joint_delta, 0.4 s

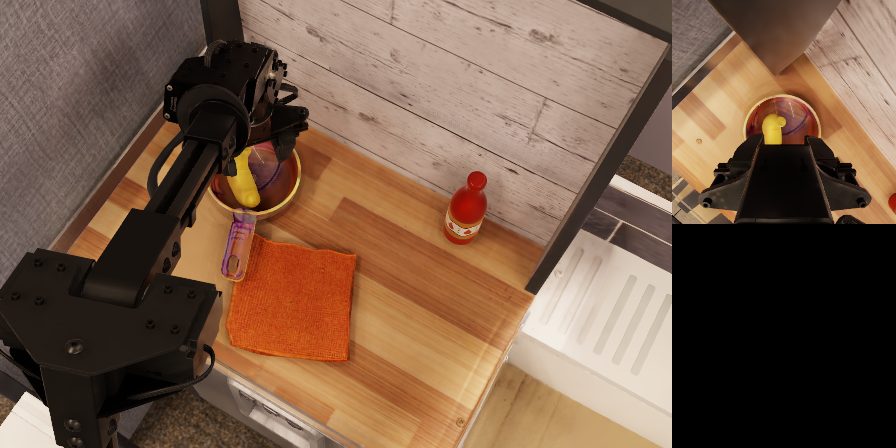R joints 20 27 2 6 56 -34, 359 151 63, 3 9 -100, 78 -63 -3, 37. Camera 91 -105 773, 32 20 -92, 53 -85 0

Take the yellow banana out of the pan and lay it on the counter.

R504507498508503498499
